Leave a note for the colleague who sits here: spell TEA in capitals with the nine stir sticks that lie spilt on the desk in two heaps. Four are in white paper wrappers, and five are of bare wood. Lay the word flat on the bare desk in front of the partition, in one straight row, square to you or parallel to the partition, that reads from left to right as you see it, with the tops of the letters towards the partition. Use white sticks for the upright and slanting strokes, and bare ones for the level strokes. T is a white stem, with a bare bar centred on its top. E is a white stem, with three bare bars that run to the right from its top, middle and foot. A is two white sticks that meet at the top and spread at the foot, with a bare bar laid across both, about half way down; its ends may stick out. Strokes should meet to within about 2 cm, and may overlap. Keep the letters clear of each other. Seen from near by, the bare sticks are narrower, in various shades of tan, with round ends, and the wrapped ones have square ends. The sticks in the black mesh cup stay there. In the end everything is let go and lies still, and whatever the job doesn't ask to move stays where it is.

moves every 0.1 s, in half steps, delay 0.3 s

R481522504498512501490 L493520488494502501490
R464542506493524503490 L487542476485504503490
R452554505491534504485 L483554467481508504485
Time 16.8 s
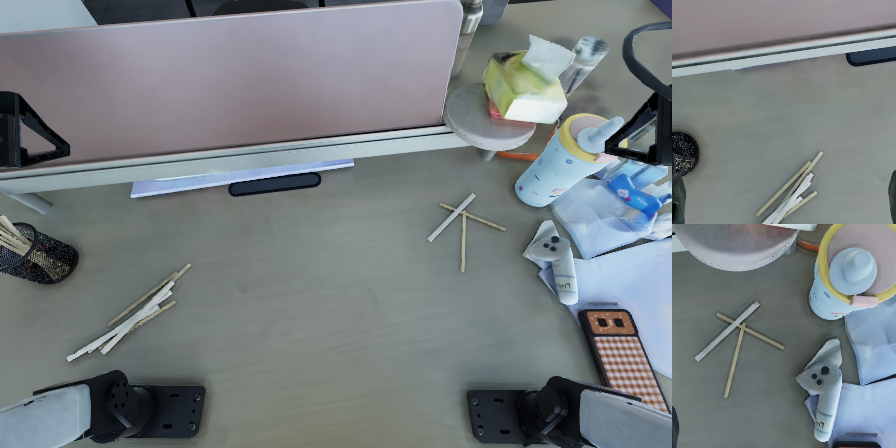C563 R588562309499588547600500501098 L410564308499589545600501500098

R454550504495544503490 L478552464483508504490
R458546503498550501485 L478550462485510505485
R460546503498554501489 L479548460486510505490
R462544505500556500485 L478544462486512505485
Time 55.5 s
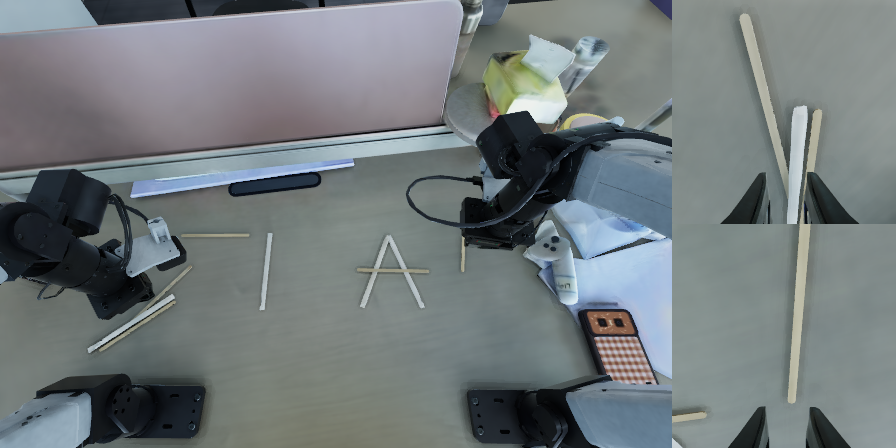C563 R561624305500600504598501482019 L419625283498600502564503423019

R505548481488506497500 L500538482492504498500
R505546481488506497500 L500534482490502498500
R505540481488506497500 L501528480490502498500
R505534481488506497500 L500522482492502498500
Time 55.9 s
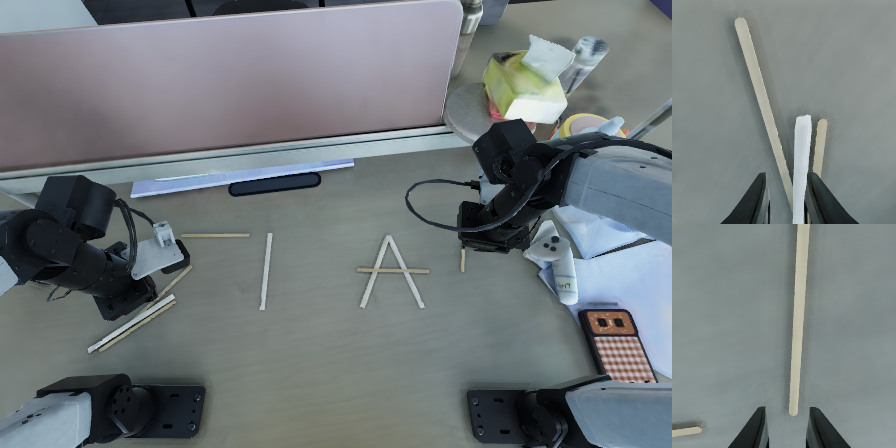C563 R561627304500600504598500481019 L418628283498600503563503422019

R505532481490506498500 L500520482492502498500
R504532482490504498500 L500520482494502499500
R505530481490504498500 L500520482494502499500
R504524484490504498500 L499516485494502499500
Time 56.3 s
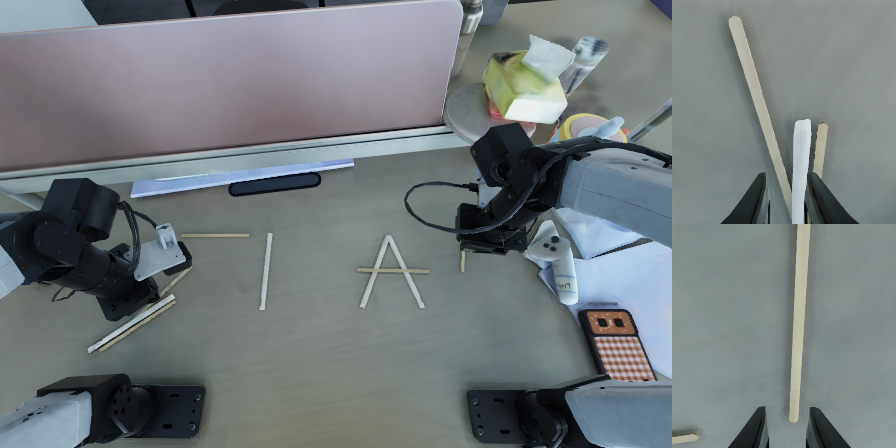C563 R561628304500600503598500481019 L418629283498600502563502422019

R502514492 L499508494
R500506498 L501504496
hold
hold
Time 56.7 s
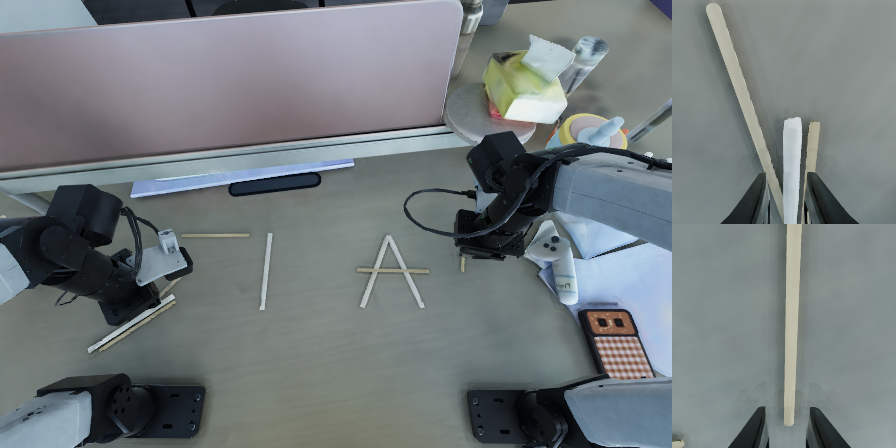C563 R562631302501600499598498479019 L418631281498600499562500422019

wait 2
R500512498 L504512501
R501524496 L506524501500502498500
R501530494 L505530497
R501528494 L505528495
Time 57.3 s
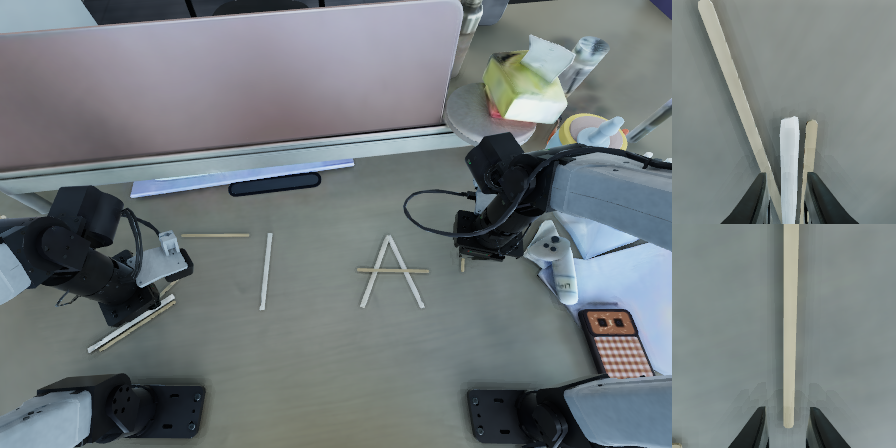C563 R562632302501600499598499478019 L418632281498600499562501422019

R500520498 L505520495
R500516498 L505514497
R500510498 L505508497
R500510498 L505510497
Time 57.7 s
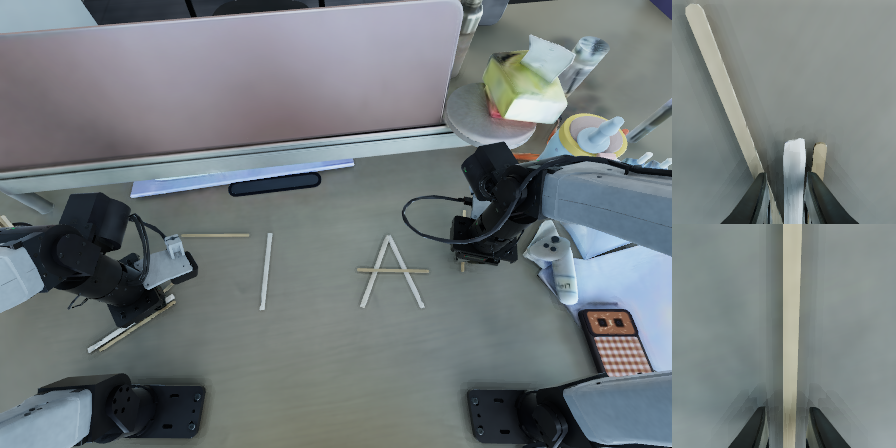C563 R562637302501600498598498478019 L418636281498600499562500421019

R500510498500500500481 L505508497498502500486
R500510498500500500481 L505508497498502500486
R503508495499500498495 L506508491496502499495
R504508493 L507508489
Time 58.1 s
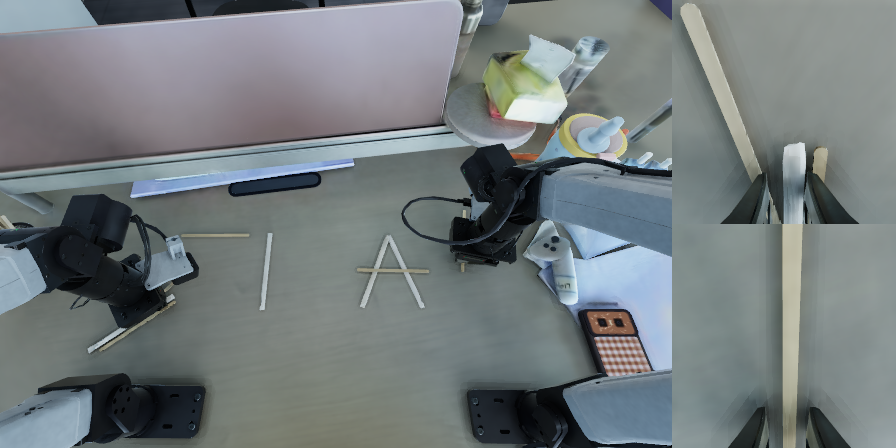C563 R561637302500600499598500478005 L418636281498600501562502421010

R504508493 L505508489
R502508492 L504508491
R500484500 L505486497
R499458506 L503462503
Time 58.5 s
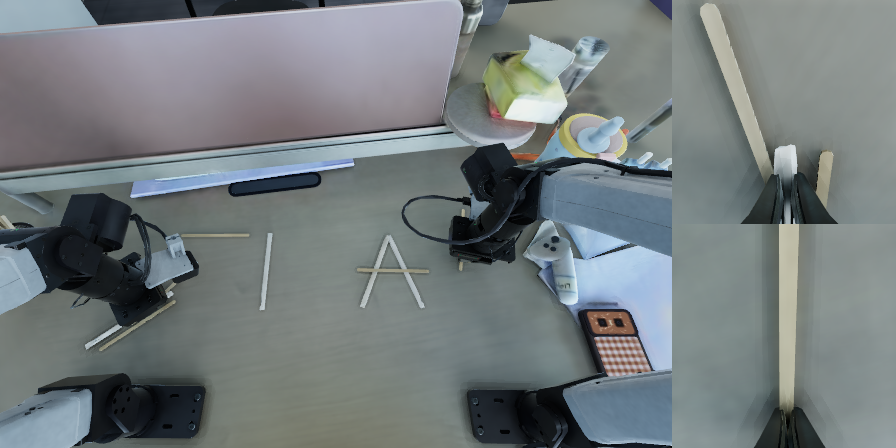C563 R561637302500600500598500478004 L418636282498600501562502421007

R497438512 L502442509498500500492
R495422523506500501496 L502424527506500499492
R493436529512500503496 L501440531513500499493
R493452529516500504496 L501460531515500499493
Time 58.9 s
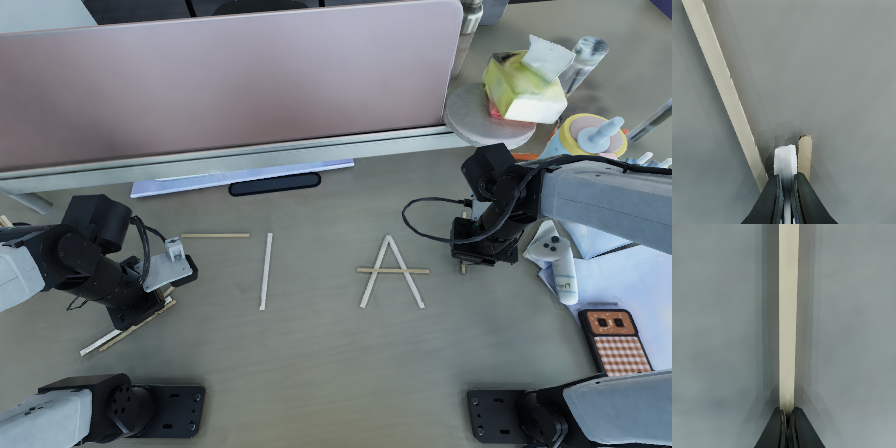C563 R562634300502600494598497478004 L418634278499600494562496421007

R495464523514500501496 L503474523510502500493
R495468521512500501496 L503476521508502500493
R495468521512500501496 L501476521508502500493
R495468521512498503496 L501478521508502500493
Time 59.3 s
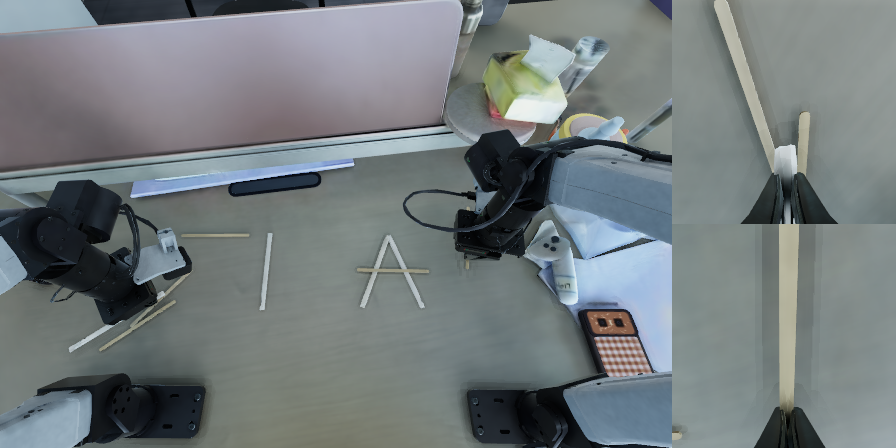C563 R562630301502600494598497478004 L418629280499600495562497421007

R496472518510498502496 L503482515508502500493
R498484510506498501496 L502490509
R499494504 L501494504
hold
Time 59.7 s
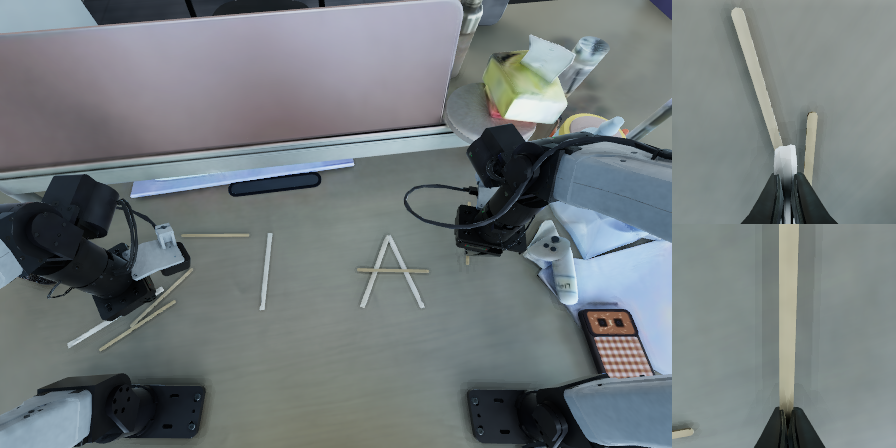C563 R561627303501600498597499478004 L418627282499600498562499421007

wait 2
R479500501500484498496 L512500517500482500493
R458500503500468500496 L523500532500466500493
R443502505500456500496 L531504542498450500493
R440508502499450498496 L531508544496440499493
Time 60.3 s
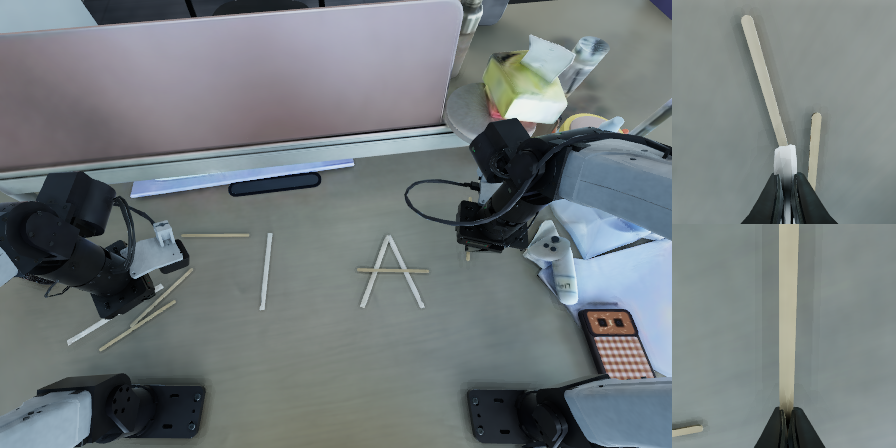C563 R561626304500600499598499478004 L419626283499600500561501421007

R440514500495448497496 L532510547498434500493
R441520498493446496496 L532510549498432500493
R440520500493446494496 L530512546498430501493
R439520498493446494496 L530514548498430501493
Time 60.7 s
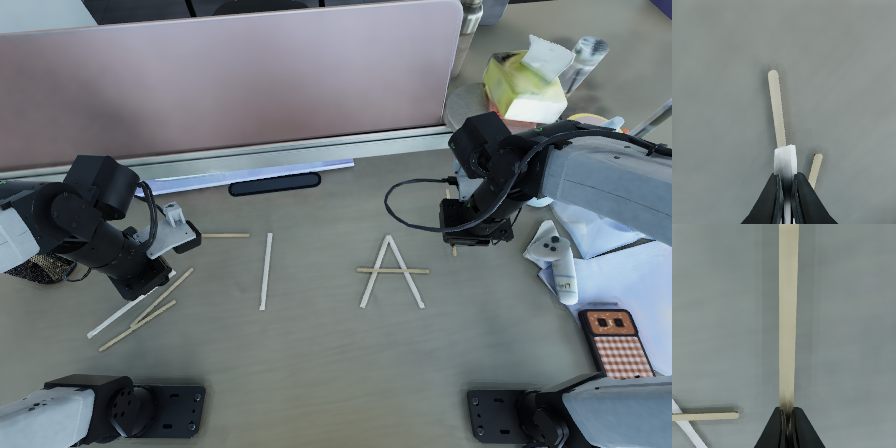C563 R551624306499600503600501501004 L425626290499600499576500435007

R439518498495446495496 L530518548498432501493
R441518498495446495496 L530520548498432501493
R442520501495444495496 L530528548498432501493
R442522501495444495496 L530534548498432501493
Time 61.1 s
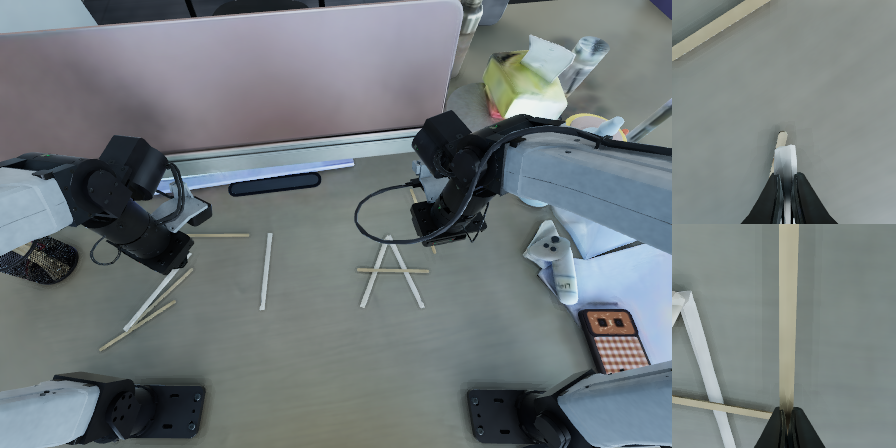C563 R541624307499600502596500528004 L430626298500600499592500460007

R443522499495444495496 L519546533498444501493
R441522498495444495496 L510558519498458501493
R441522498495444495496 L501550504495472503493
R441524498495444495496 L496546491491482502493
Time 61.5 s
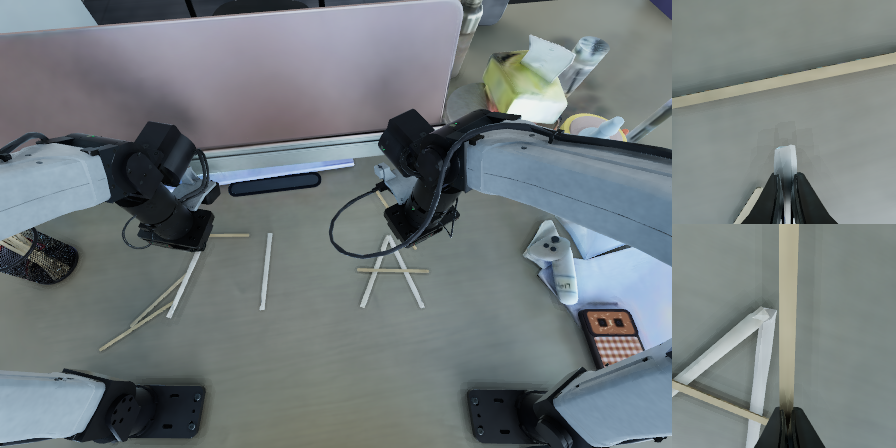C563 R530624308499600502585500553004 L436630306500600500599500487007

R441524498496444493496 L493536484491488504514
R441526498496444493496 L492528482491492504513
R441526498496444493496 L491506488491494504509
R441528498496444493496 L490486498491494504500
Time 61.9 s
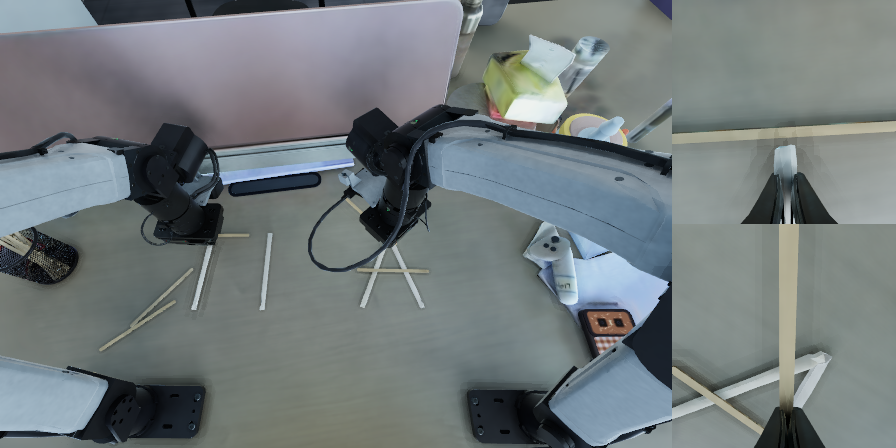C563 R520624310498600502568499574004 L437633310501600502600499497010

R441530498496444493496 L491474502493494503500
R441534498496444493496 L494474509
R443538499496444493496 L492478500500498502500
R441540496496444493496 L489476493500502502500
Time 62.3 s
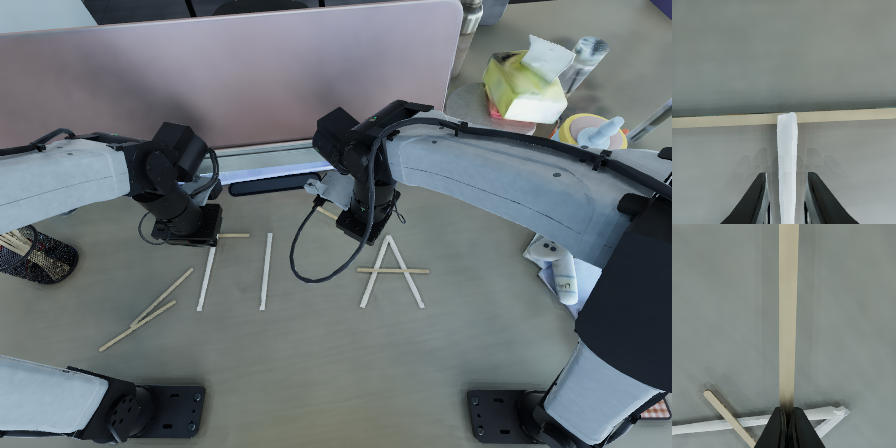C563 R509624311498600502545499589004 L437630309500600499600500497019

R441550496496444493496 L488474491501508502500
R441558496496442493496 L486472491506512501500
R461570493496456493496 L482476488506516501500
R479578491496470493496 L480482481503518503500
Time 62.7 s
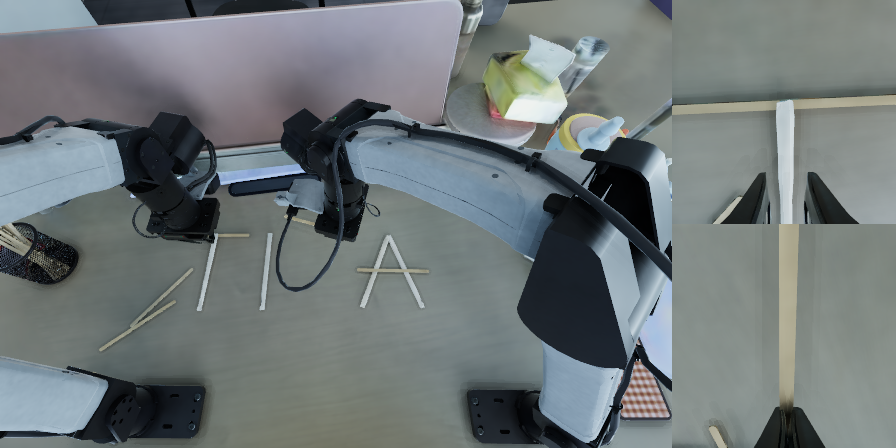C563 R499625312498600502520498598004 L437627308500600497600500496019

R494570490496482493496 L477492474500518502500
R503564488494490490496 L474500469497520503500
R508556481492492490516 L474506463495520505500
R510552482492494490516 L474508461495520505500
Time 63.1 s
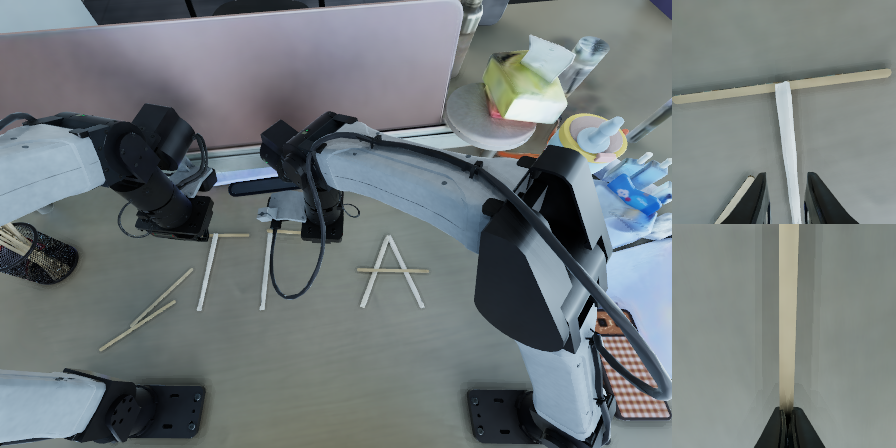C563 R493630313497600503503497600004 L436622307501600501599499486019

R507528489492496490512 L474510461495520503500
R503508495492496490500 L472510461495520503500
R509484498494498492500 L474510461495520505500
R515466497 L476512462495520505500
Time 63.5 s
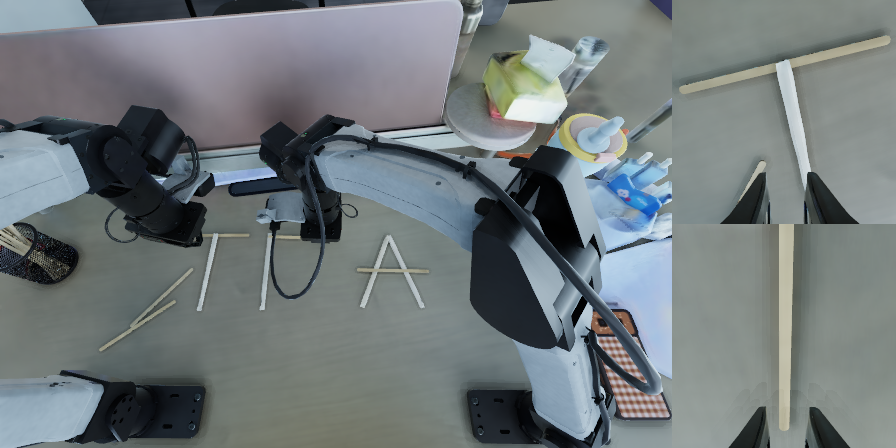C563 R493631313497600503502497600019 L434621304501600501597500475019

R540470489497502495500 L476512462495520505500
R557466487500504498500 L474512461495520505500
R578462483502508500506 L472512461495520505500
R589470482500510498506 L474514461495520505500
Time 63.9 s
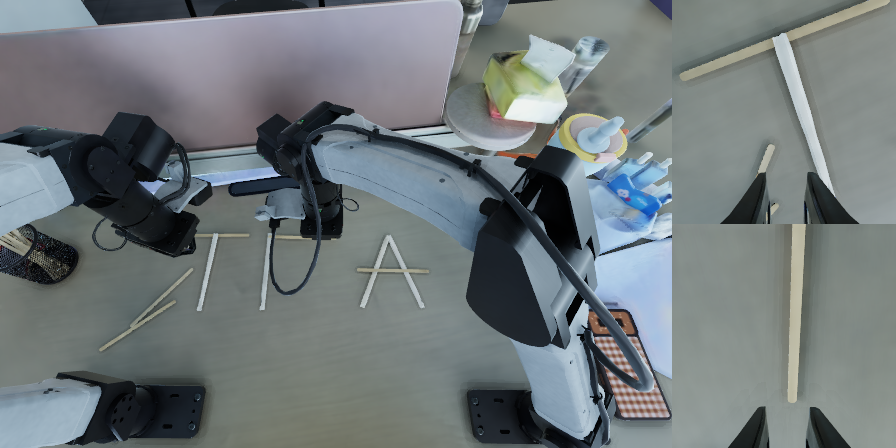C563 R494627312501600499501500600019 L433620300501600502594500465019

R591486480499510498506 L474516461493520504500
R591498478499510496500 L474516461493520504500
R592500476497508495500 L474516461495520505500
R590498476499508498500 L477514460495520503500
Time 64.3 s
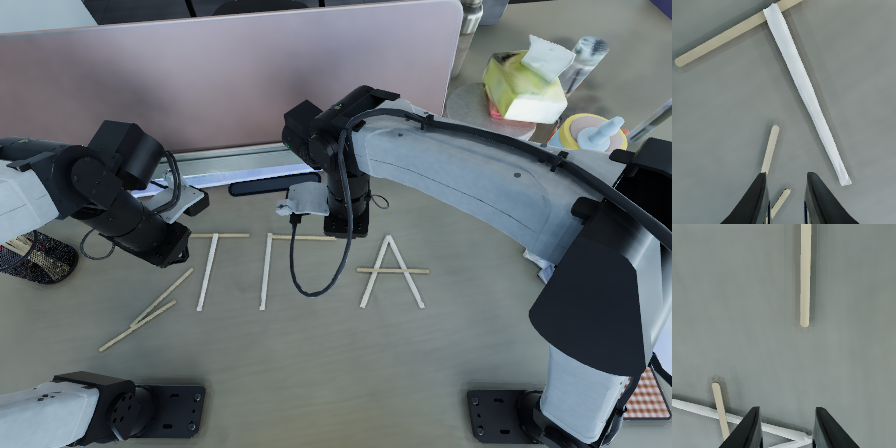C563 R507619309500600501507499600026 L431620296501600502589500455019

R590500476499508498505 L477514460495520503500
R592500476499508498505 L477516460493520504500
R590502474499508498506 L477518460493520504500
R590504474499508498500 L477518460493520504500
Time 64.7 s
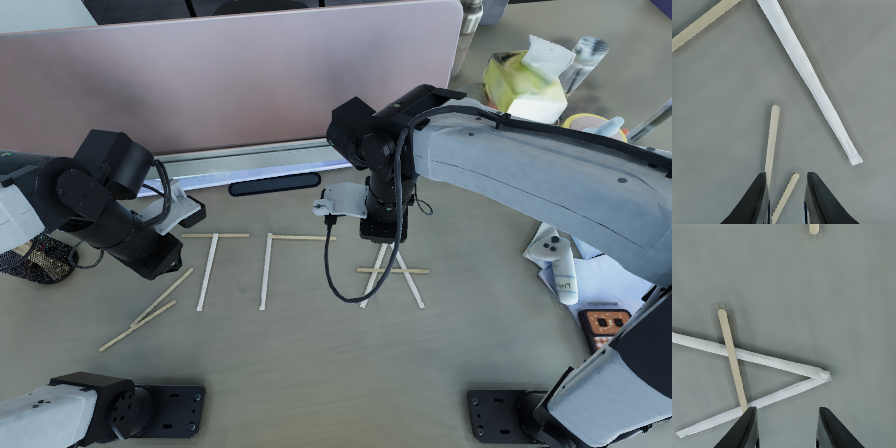C563 R521616306500600501513499599029 L428619293501600502584501446019

R588504473497508497500 L477518460493520503495
R588504473497508497500 L478518462495520503495
R589506472495506497505 L479520460493522503500
R591506470495506495505 L481520461493522504500
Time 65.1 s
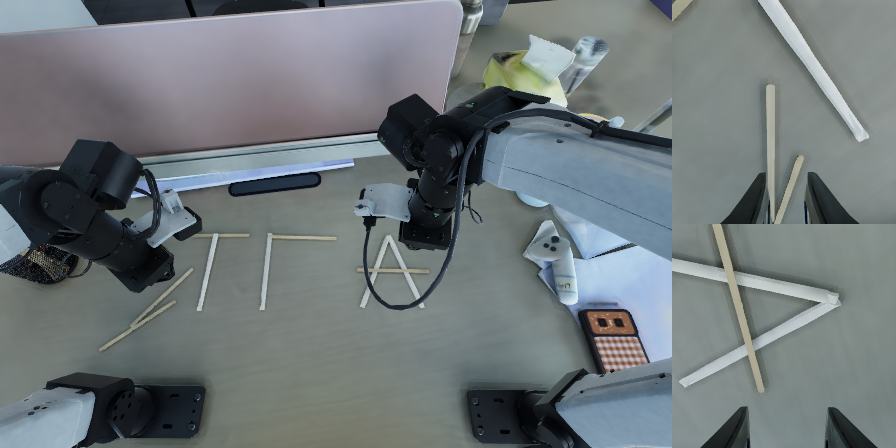C563 R535614303499600501520499598035 L427620289500600502578501437017

R589506470495506497505 L481520461493522504500
R590506466493506496500 L479522460493520503500
R589506463493504496505 L477524458493520503500
R589508463493504496500 L479528458493520504500
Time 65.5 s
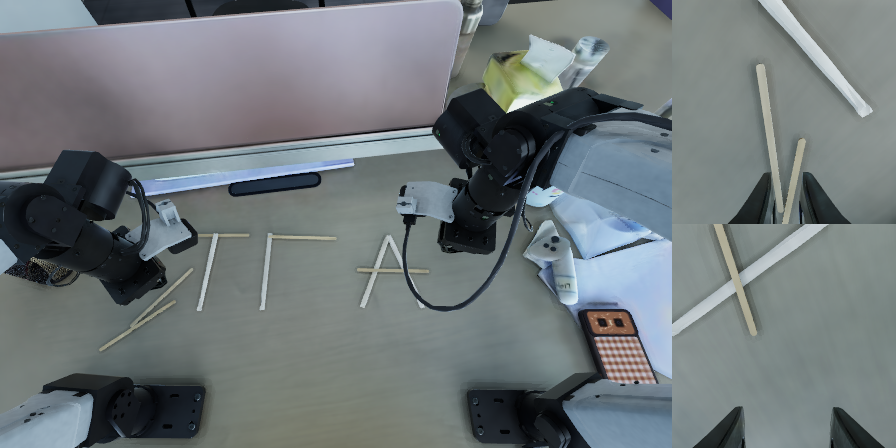C563 R549611301499600503527497596040 L425620286500600503570502428015

R558512471493500496500 L485524466493516503500
R552514473493498496500 L488530473491510502500
R550516471490500498500 L487532474491506502500
R557514468490502498500 L489536475491504502500
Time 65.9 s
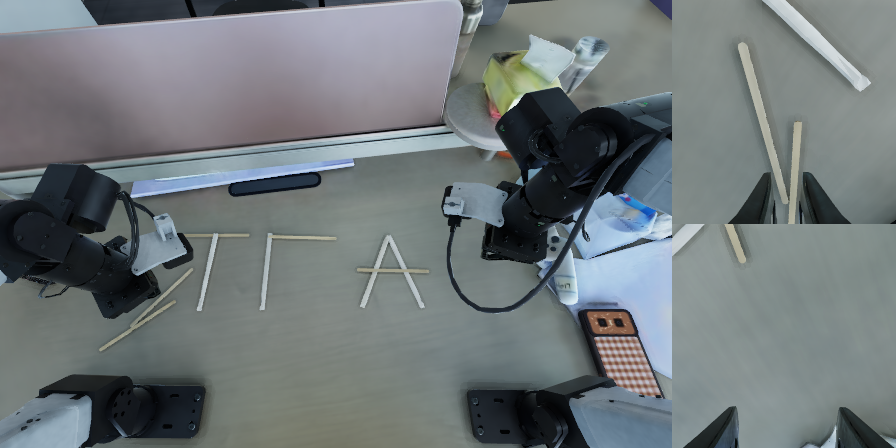C563 R563609299500600504533496594044 L423621282500600503562502422015

R537514474492498498500 L490530481493502503500
R528516476492498498505 L492532484493500503500
R526518475490498498505 L492534484493498503500
R529518474490500498500 L492536482493496503500
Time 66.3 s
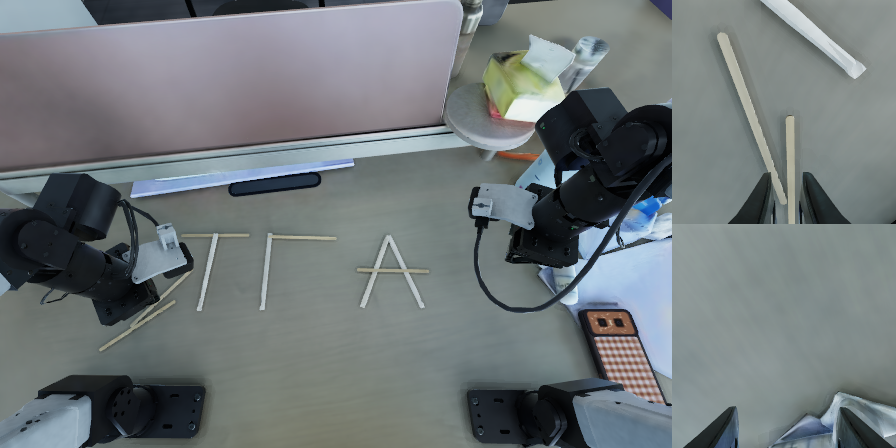C563 R571607297500600504535496593044 L422624280500600501559501419015

R526518475490500498500 L492536482491496502500
R524518477490500500500 L492534482491496502500
R522520476490500500500 L492534482491496502500
R520520476490500500500 L492534480491496502500
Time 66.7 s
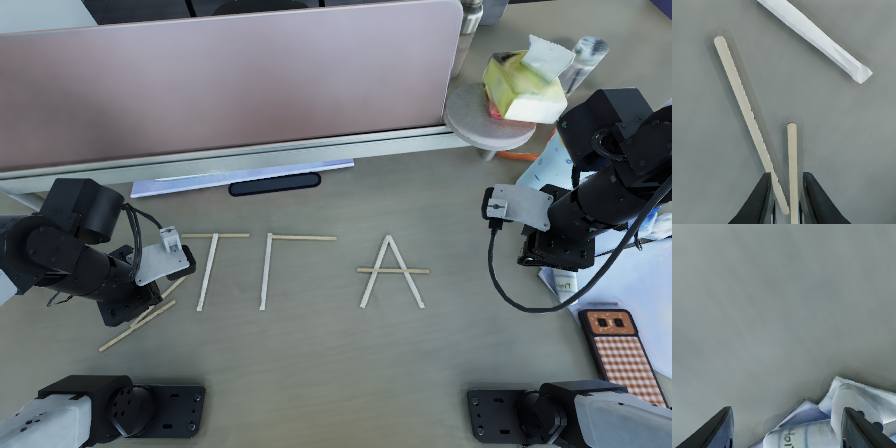C563 R574607296500600504536496593048 L422626281500600503558502419015

R518518475492498500500 L492534480489496502500
R513518478492498500500 L492532480489496502500
R507520479490498500500 L492528480489496502500
R503522480490498500500 L492524480491496502500
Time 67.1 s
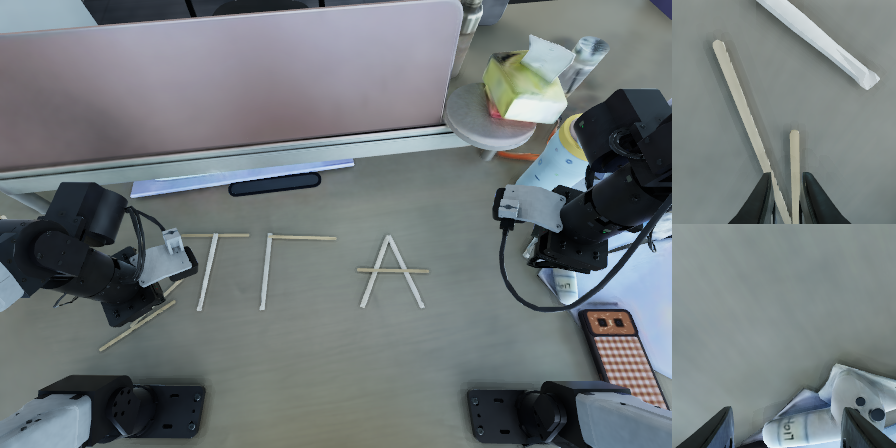C563 R578607295501600504537496593048 L422628281500600503558502419015

R503522480490498500500 L492522480491496502500
R502522482490500500500 L492522480491496502500
R502522482490500500500 L492522480491496502500
R501516486492500500500 L493516484493498503500
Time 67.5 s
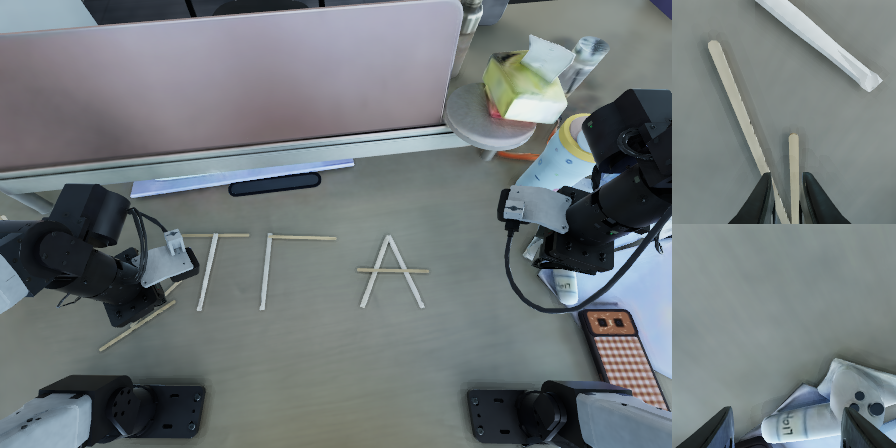C563 R578606295501600504537496593048 L422629281500600502558502419015

R502512490 L494510492
R501508494 L495504497
R500506498 L496502499
hold
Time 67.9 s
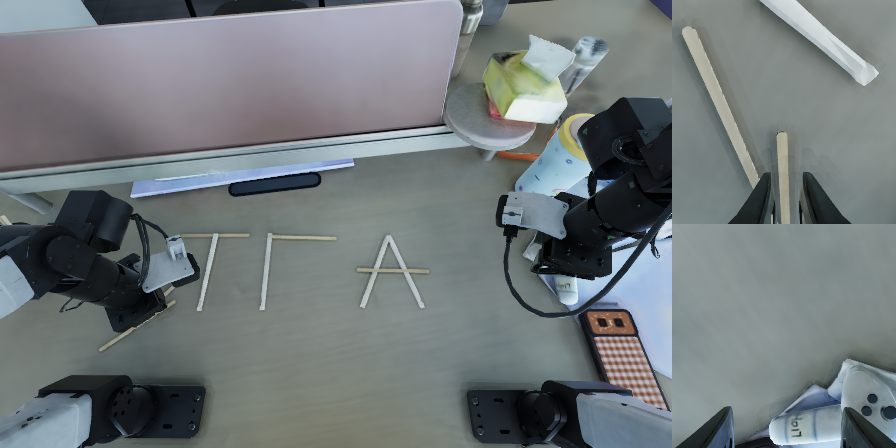C563 R578608293501600501537499593048 L422631279500600499559499419015

hold
hold
hold
hold
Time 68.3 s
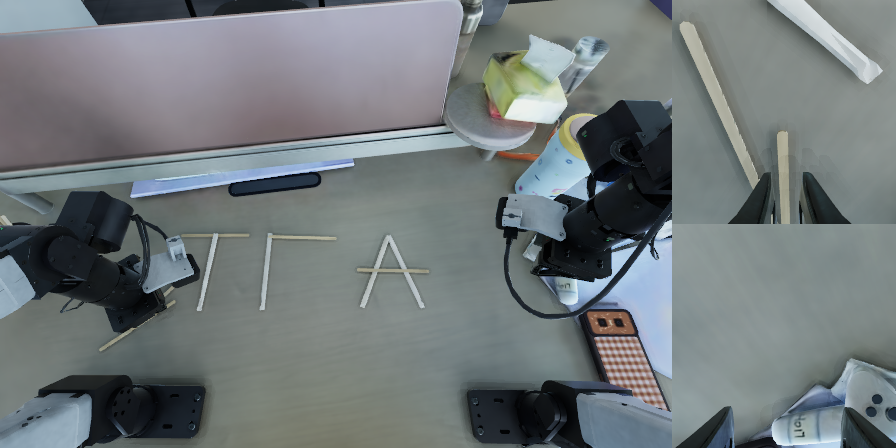C563 R579609293501600501537499593048 L421631278499600499559500420015

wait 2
L498512500
L498524501500498500500
L497530497
L497528495
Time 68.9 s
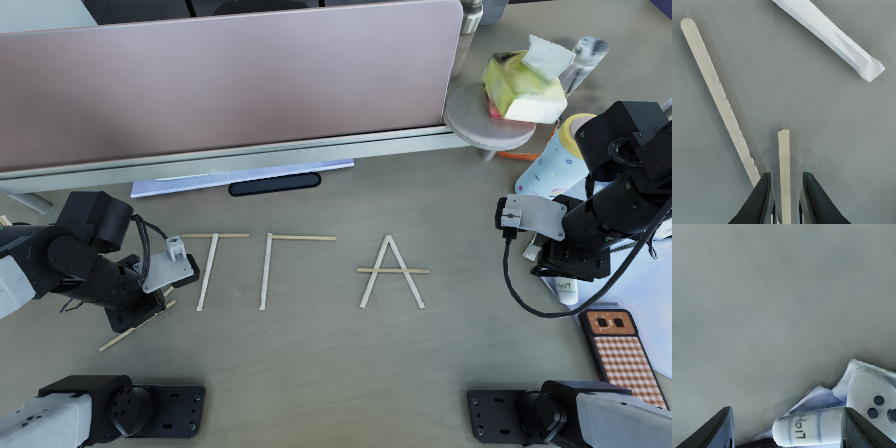C563 R579609293501600500537500593048 L421632279499600500559500420015

L499520496
L499512498
L500506500
L500506500
